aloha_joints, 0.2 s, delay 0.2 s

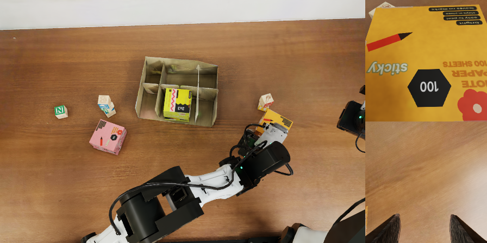R joints -31 84 73 -56 -2 0, 295 -411 181, 32 -18 -93, -49 -87 0, 44. L joints -65 126 77 9 -24 -18, 298 -225 57, 66 -46 -59, -57 -82 0, 78. Camera 32 33 899, 37 -2 -93, -3 -100 1
[-1.142, 2.194, 1.336, 0.155, -0.417, -0.318, 0.78, -0.541, 1.465, 1.272, -0.986, -0.029, -0.007, 0.44]

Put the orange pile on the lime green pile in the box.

[-1.142, 2.199, 1.346, 0.158, -0.419, -0.318, 0.37, -0.541, 1.465, 1.272, -0.986, -0.029, -0.007, 0.44]
